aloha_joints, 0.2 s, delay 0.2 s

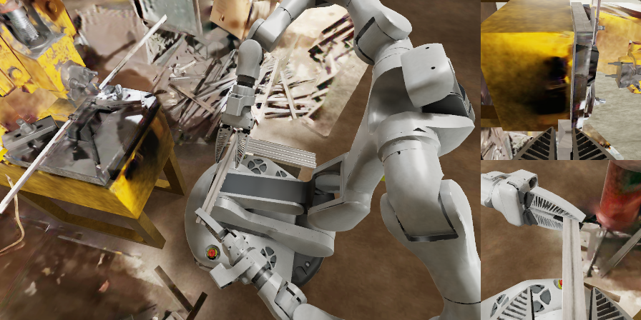R joints 26 -68 -122 -133 70 -25 25, 387 38 -24, 4 73 -68, 100 -6 0, 57. L joints 135 37 -17 -117 -119 26 -21, 426 213 -76, 85 -52 -1, 1 0 100, 15. Camera 236 479 656, 14 -55 -82, -97 -24 0
[2.358, 0.638, -0.301, -2.045, -2.076, 0.461, -0.366, 0.12, 0.448, -1.178, -2.122, -2.317, 1.218, -0.433, 0.432, 0.47]

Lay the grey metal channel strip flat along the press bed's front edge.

[2.074, 0.723, -0.231, -1.915, -2.206, 0.471, -0.222, 0.00, 0.396, -1.394, -2.151, -2.376, 1.098, -0.544, 0.511, 0.27]
